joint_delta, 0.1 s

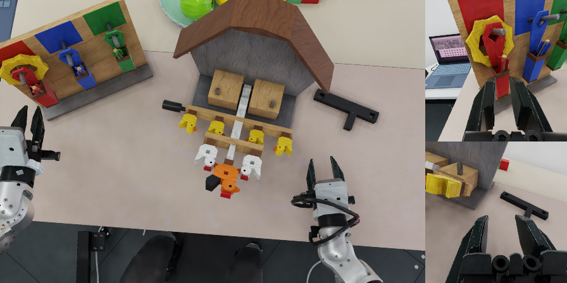R joints -5 -85 45 -15 54 -29 -29, 295 -243 75, 97 10 -24, 16 -96 23, 32. L joints -52 110 -79 -29 -87 -27 29, 328 271 170, 98 7 -18, 5 -99 -11, 16. Camera 141 -49 820, 24 2 -97, 7 -100 0

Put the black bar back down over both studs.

R451538476516613597487501 L500500500500500500500501
